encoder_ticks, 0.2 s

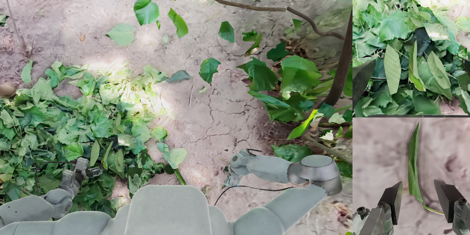R joints 4 36 -98 96 -34 2 -38, 285 -301 79, 0 -1 -100, 40 91 0, 41. L joints 42 7 59 -117 -69 -22 -16, 320 372 263, 72 -19 -66, -26 -97 0, 101. Camera 40 -5 1561, 36 0 -93, 2 -100 1
2097,2459,932,3142,1665,2067,1616,41,2526,2123,2715,719,1259,1797,1869,101

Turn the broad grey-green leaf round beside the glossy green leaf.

2086,2468,932,3125,1664,2065,1627,42,2526,2123,2715,719,1259,1797,1869,101
